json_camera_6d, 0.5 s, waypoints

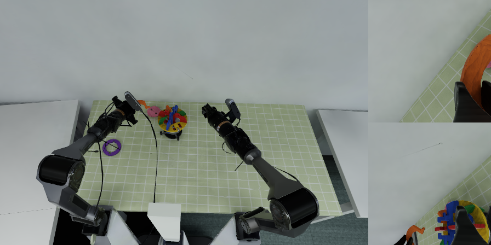R 95 -50 862, -35 -48 80, 50 63 59, 24. L -245 -80 964, 15 -38 91, 60 77 23, 19. Camera 944, 2 -55 -83
{"right": {"position": [0.095, -0.050, 0.862], "rotation": [0.795, -0.607, -0.019, 0.497, 0.633, 0.594], "gripper": 0.024}, "left": {"position": [-0.245, -0.080, 0.964], "rotation": [0.789, -0.512, -0.341, 0.598, 0.769, 0.228], "gripper": 0.019}}

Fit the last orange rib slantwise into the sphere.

{"right": {"position": [0.091, -0.070, 0.822], "rotation": [0.886, -0.043, 0.462, -0.127, 0.935, 0.331], "gripper": 0.024}, "left": {"position": [-0.123, -0.106, 0.888], "rotation": [0.818, 0.120, -0.562, 0.267, 0.787, 0.557], "gripper": 0.000}}
